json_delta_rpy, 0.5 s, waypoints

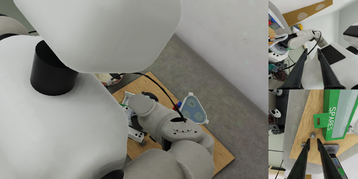R 196 19 44, 0 -1 -100, 91 42 0, 16. L 173 95 275, 4 -99 10, -27 8 96, 25. Camera -46 -261 819, 34 44 -83, 79 -61 0

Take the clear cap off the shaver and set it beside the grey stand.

{"right": {"position": {"x": 0.5, "y": -0.5, "z": 13.6}, "rotation": {"roll": 0.2, "pitch": 0.0, "yaw": -0.6}, "grip": 0.33}, "left": {"position": {"x": -0.1, "y": 0.1, "z": -0.1}, "rotation": {"roll": 0.1, "pitch": 0.0, "yaw": 0.0}, "grip": 0.53}}
